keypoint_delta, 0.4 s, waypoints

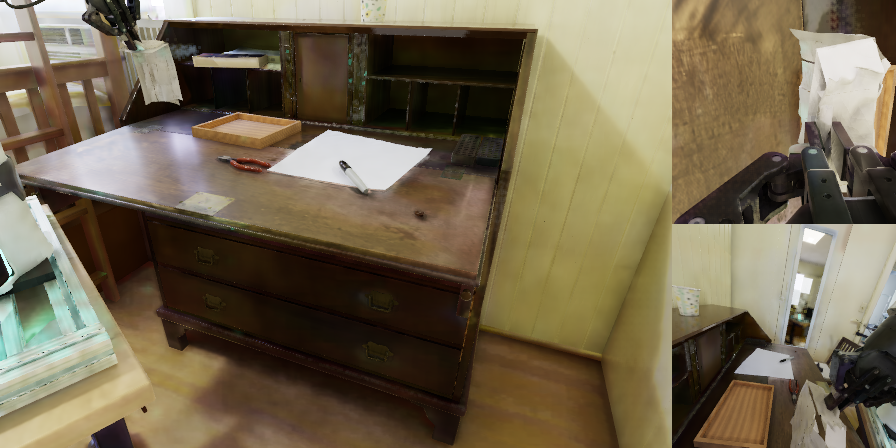R -421 75 935, 19 92 35, 43 -40 81, 9. Camera 302, 0 47 88, 100 -1 0

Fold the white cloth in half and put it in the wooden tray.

R570490519495499500487508487
